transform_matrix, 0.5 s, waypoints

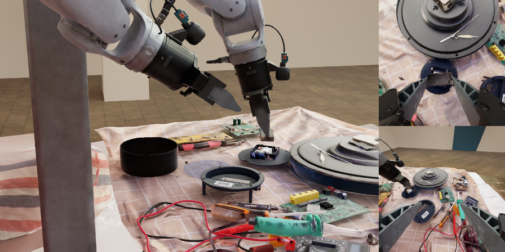R 255 -193 208, 80 12 -59, 15 -99 0, 82. L 407 53 74, 25 -9 -97, -33 -95 0, 53. Camera 40 -1045 431, 17 94 -29, 98 -18 0
right matrix: 0.579 0.149 0.802 0.255 0.086 -0.989 0.121 -0.193 0.811 -0.001 -0.585 0.208; gripper: 0.082
left matrix: 0.912 -0.327 0.246 0.407 -0.316 -0.945 -0.086 0.053 0.261 0.000 -0.965 0.074; gripper: 0.053

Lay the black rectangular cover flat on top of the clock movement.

left matrix: 0.913 -0.323 0.248 0.409 -0.312 -0.946 -0.083 0.057 0.262 -0.002 -0.965 0.054; gripper: 0.012
